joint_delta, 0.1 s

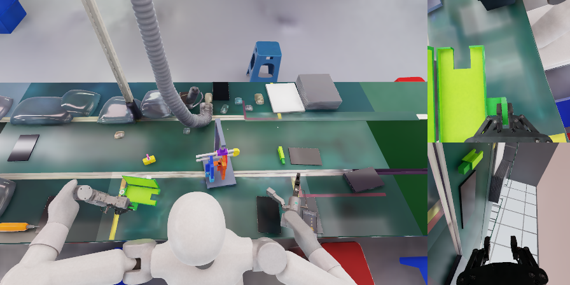R joints -68 61 30 -124 -31 42 -12, 384 -500 147, 90 -39 -16, 25 19 95, 33. L joints -20 112 40 -106 -42 -25 -70, 252 355 152, 0 -55 -84, -97 20 -13, 8. Camera -97 -16 1244, 55 -3 -84, -4 -100 2

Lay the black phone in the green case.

R497399465535449406320499 L517508490500494493508492
